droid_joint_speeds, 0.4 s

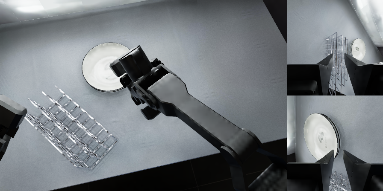R joints 26 113 84 -28 0 89, 447 -29 78, 49 24 -84, -74 -39 -55, 18. L joints 7 79 75 -52 13 -40, 350 255 206, 56 -16 -82, 54 -68 50, 24. Camera 155 -1 753, 35 -8 -93, -22 -98 0

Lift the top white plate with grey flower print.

[-0.01, 0.15, 0.07, 0.05, -0.02, 0.00, 0.78, 0.00, 0.00, 0.00, 0.00, 0.00, 0.00, 0.72]
